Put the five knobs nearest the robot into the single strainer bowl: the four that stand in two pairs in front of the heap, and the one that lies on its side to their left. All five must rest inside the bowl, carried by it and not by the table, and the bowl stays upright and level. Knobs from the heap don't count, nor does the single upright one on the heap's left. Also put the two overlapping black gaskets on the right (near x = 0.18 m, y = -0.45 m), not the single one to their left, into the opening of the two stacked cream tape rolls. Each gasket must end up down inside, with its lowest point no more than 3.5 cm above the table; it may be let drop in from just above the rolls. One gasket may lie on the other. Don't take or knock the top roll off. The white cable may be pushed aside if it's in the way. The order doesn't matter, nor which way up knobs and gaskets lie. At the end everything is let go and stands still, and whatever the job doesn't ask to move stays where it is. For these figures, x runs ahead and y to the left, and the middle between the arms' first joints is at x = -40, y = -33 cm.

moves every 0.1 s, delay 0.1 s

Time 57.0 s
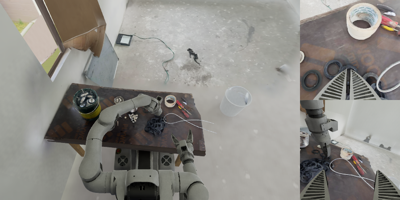C556 R556793383498536593594470514119e521757226 L520831441519592533587500451006e445715369

L500509499
L500507500
L500505500
L500503500
L499502500
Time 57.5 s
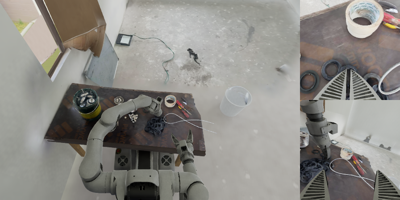C556 R556793383498536593594470514119e521757226 L520834441519592533587500451006e447716369

hold
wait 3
L500501500500500500527
L500501500500500500527
L500500500500500500514
L500500500500500500511
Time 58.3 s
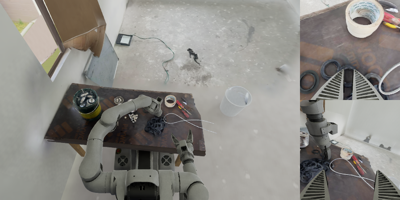C556 R556793383498536593594470514119e521757226 L520834441519592533587500451020e447717369

L499500500500500500511
L500500500500500500511
L500501500499500500511
L499501500499500500511
L499500500500500501511
L500500500500500501511
L500498500500500500511
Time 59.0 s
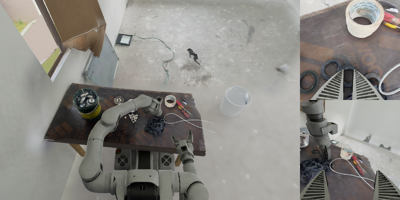C556 R556793383498536593594470514119e521757226 L520834441519593533587499451021e447716369

L499496500500500500511
L500483500500500500511
L500471500500500500510
L507461508503500499500
L513455516505499497500
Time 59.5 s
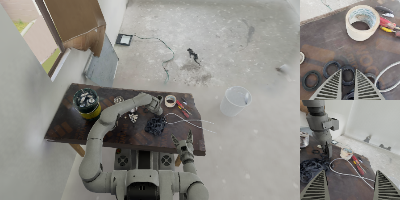C556 R556793383498536593594470514119e521757226 L521827442519592533587500451031e446713369

L523465525508499495500
L530476532511499494500
L535486533512499493500e513511498
L536491532512499493500e517516497
L534501527510498494500
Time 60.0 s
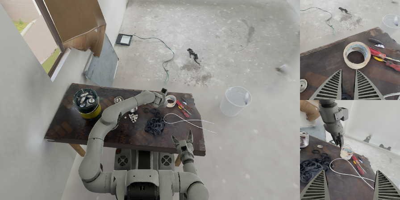C556 R556793383498536593594470514119e521757226 L534813457526583550588500453031e450711368

L533502525510499494500
L527507520508499495500
L521512516505499496500
L514514509502500498500
L509513503
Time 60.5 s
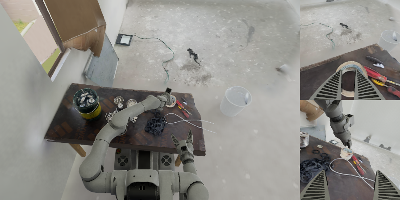C556 R556793383498536593594470514119e521757226 L546815469531572561589500455031e461718365

L505508501
L503504499e502505499
L501502499e497504501
L498506496
L498503499
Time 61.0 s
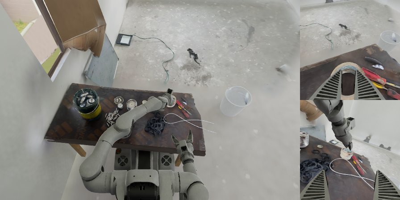C556 R556793383498536593594470514119e521757226 L548818470532572562589499454031e466721363

L498502500
L499502499
L500501498
L500501498
L500501498
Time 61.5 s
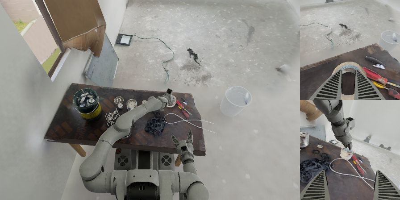C556 R556793383498536593594470514119e521757226 L548818470532572562589499455031e466721363

L499501499
L498501499
L498501499
hold
hold
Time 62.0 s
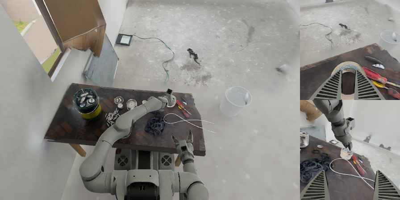C556 R556793383498536593594470514119e521757226 L548818470532572562589499454031e465721363

hold
L498499498500500500495
L498497498500500500495
L491492491498500501494
L484486484497500502494
L474489477493501504494
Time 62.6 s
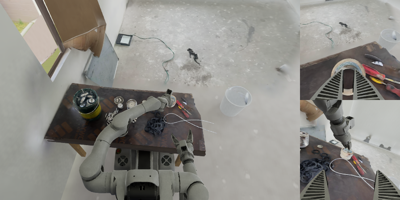C556 R556793383498536593594470514119e521757226 L546817466531573560589500454023e459720365

L467496471489501506494
L464502469489501507494
L464507468489502507494e475498504
L466512469490502506495
L468518468490501505495
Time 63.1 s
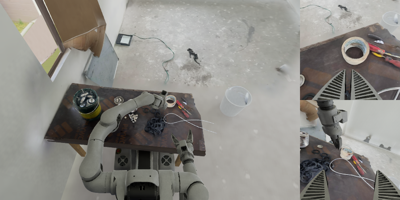C556 R556793383498536593594470514119e521757226 L530817451524586545588500452011e445717369

L474516473492500504500
L478513478493500504500
L485510484495501502500
L489507489497501501500
L493505493e499492500
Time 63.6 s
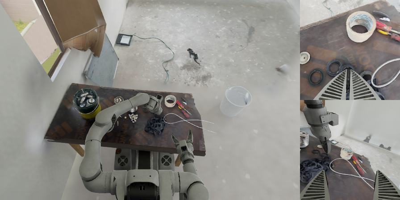C556 R556793383498536593594470514119e521757226 L519823439519592534587500451005e438718369

L497503496e503489500
L501494505
L502495503
L501498501
hold
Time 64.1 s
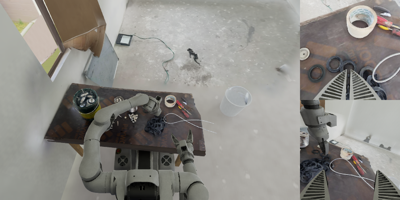C556 R556793383498536593594470514119e521757226 L518824437519593533587500451005e437716369

hold
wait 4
L501502501
L501504502
L502509506
L503513508e517500499
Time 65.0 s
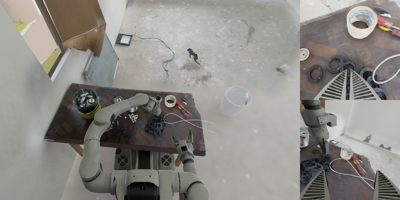C556 R556793383498536593594470514119e521757226 L518825438519592533587499451005e438716369

L503516506e518502499
L504511508
L503511505
L502512502
L501510501
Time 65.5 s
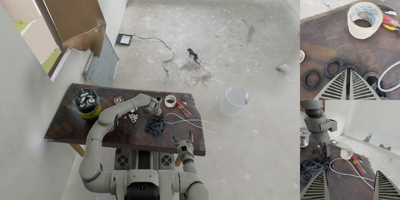C556 R556793383498536593594470514119e521757226 L519831441519592533587499451005e443717369

L501508500
L501505500
L501503500
hold
hold
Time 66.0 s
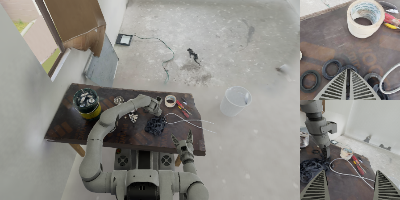C556 R556793383498536593594470514119e521757226 L520833442519592533587499451005e445718369

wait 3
L500501500
hold
L500501500
L500501500
hold
L500501500
hold
hold
L500501500
hold
hold
L500500500
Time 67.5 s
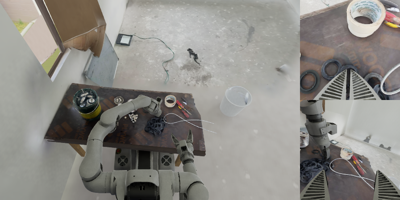C556 R556793383498536593594470514119e521757226 L520835442519592533587499451005e445719369

L500501500
hold
hold
L500501500
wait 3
L500499500
L499498499
L499498499
L499498499
L500498500
L500498500
L500497500
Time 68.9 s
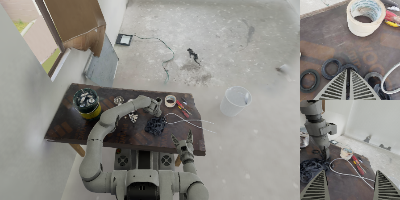C556 R556793383498536593594470514119e521757226 L519835441519592533587500451005e445719369

L500497500500500500527
L500498500500500500527
L500498500500500500517
L500498500500500500517
L500498500500500500517
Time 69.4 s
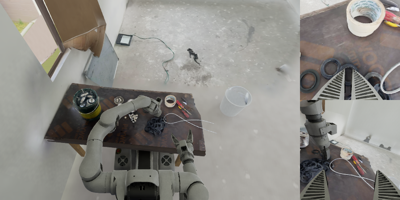C556 R556793383498536593594470514119e521757226 L519835441519592533587500451015e445718369

L500498500500500500517
L500499500500500500517
L500499500500500500517
L500499500500500500517
L500497500500500500517
L500495500500500500517
L500483500500500499517
L500473500500500500517
L505463509502499499517
L513456515505499497517
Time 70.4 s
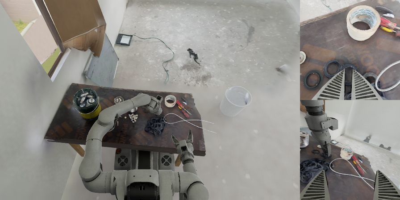C556 R556793383498536593594470514119e521757226 L520826442519592534588499452015e443715369

L524466523509500496517
L531478531511499494517
L535487533511499493517
L535493533511498493517
L534499529511498494517e521518496
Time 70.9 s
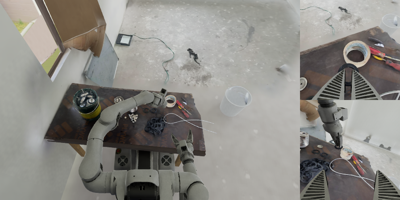C556 R556793383498536593594470514119e521757226 L533813457527583549588499453015e448713368

L533503526510499494517e523519495
L527512518507500495516
L521515515505499497516
L514515508503499498516
L509514502501500499516
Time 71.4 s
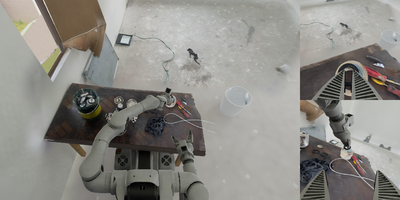C556 R556793383498536593594470514119e521757226 L546815469531572562589499455015e459720365

L504510501500501500516
L502505501500500500516
L501503499500500500516
L500502499500500500516
L500501500500500500516
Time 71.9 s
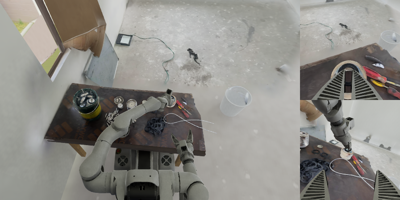C556 R556793383498536593594470514119e521757226 L547818469532572562589499455015e463721364

L499501501500500500516
L499501500500500500516
L500501500500500500516
L499501500500500500516
L499501500500500500516
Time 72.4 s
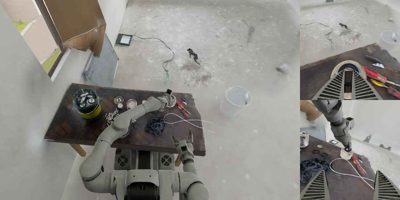C556 R556793383498536593594470514119e521757226 L547818469532572562589499455015e463721364

L500501500500500500496
hold
hold
hold
hold
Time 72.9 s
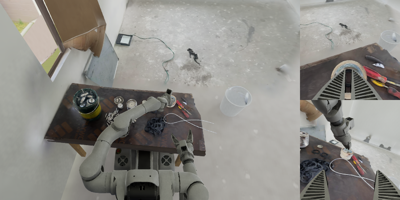C556 R556793383498536593594470514119e521757226 L547818469532572562589499455013e463721364

hold
hold
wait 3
L499498499500500500495
L497496499500500500495
L487491494498500501500
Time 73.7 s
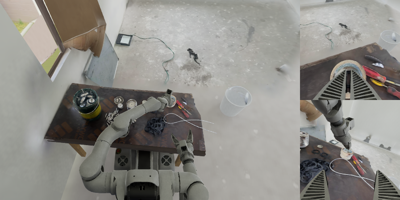C556 R556793383498536593594470514119e521757226 L547818469532572562589499455006e461721364

L478486489496499502500
L465491484493499505500
L457497480489499506500
L454504478488499507500
L454507478488499507500
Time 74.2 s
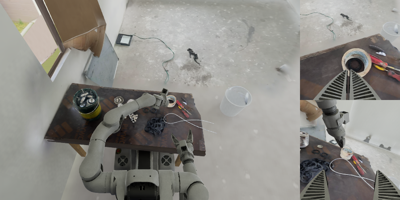C556 R556793383498536593594470514119e521757226 L534816460527581552590498456005e449717368

L457512477489500506500
L459514480491500505500e479505502
L465514482492499505500e483507501
L470518482492499504500
L480513486494500502500
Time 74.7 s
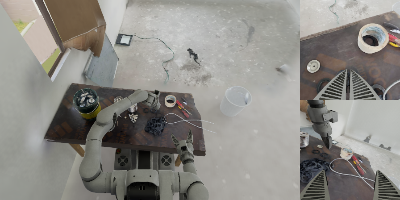C556 R556793383498536593594470514119e521757226 L515821450519591538590499457005e440717369

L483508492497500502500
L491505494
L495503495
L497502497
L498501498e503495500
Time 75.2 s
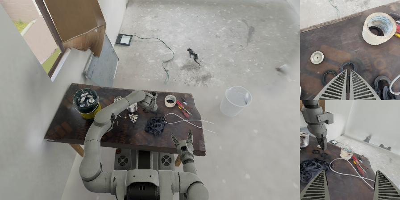C556 R556793383498536593594470514119e521757226 L510824447517592535591499458005e437718369

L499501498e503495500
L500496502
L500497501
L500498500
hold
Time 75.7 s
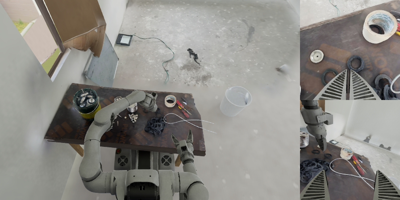C556 R556793383498536593594470514119e521757226 L510825447517592534590500457005e437717369

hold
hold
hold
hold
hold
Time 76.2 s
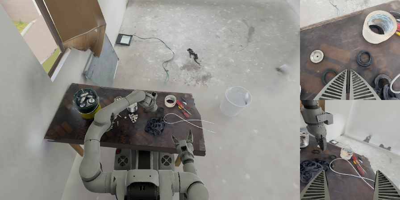C556 R556793383498536593594470514119e521757226 L510825446517592534590499457005e437717369

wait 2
L502500501
L505501502
L515504504502501499500
L522506506504501498500
L525508505504501498500
L524509505504501498500
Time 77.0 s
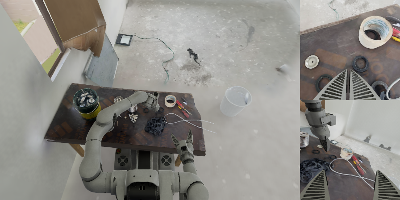C556 R556793383498536593594470514119e521757226 L516826449519591538590499457005e441717369

L523510505504501498500
L521512505503501498500
L517514503
L513514502502500499500
L508513502
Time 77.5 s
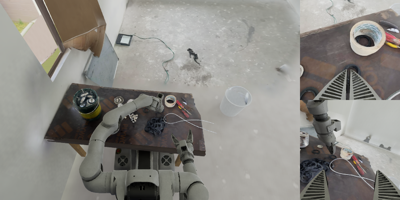C556 R556793383498536593594470514119e521757226 L525830452522588542590499456005e448721368

L505512500
L503509500
L502507500
L501505500
L500503499
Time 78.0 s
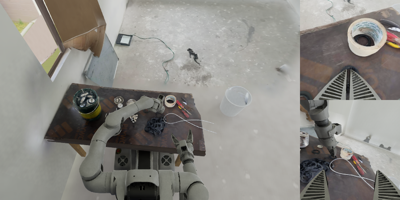C556 R556793383498536593594470514119e521757226 L527834453522587543590499456005e451723367

L500502499
L500502499
L499502500
L500502500
L500502500
L500502500
L500502499
L500502499
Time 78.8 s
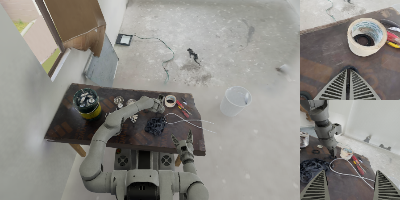C556 R556793383498536593594470514119e521757226 L527834453522587543590499456005e451723367

L500502499
L499502500
L499502500
L499502500
L499502500
L499502500
hold
L500501500500500500527
L500501500500500500527
L500500500500500500515
L499500500500500500512
L499501500500500501512
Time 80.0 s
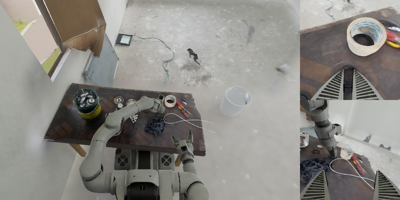C556 R556793383498536593594470514119e521757226 L527835453522587543590499456020e451723367

L499501500500500501512
L499501500500501500511
L499501499500501500511
L499501499500500501511
L499501499500500501511
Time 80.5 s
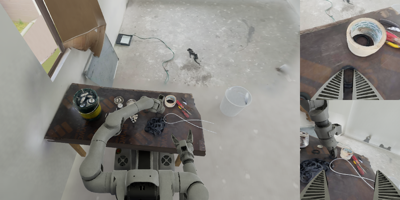C556 R556793383498536593594470514119e521757226 L528834453523587543590499456021e451723367

L499501499500500501511
L499501499500500500511
L499501499499500500511
L499501499499500500511
L499501499500500501511
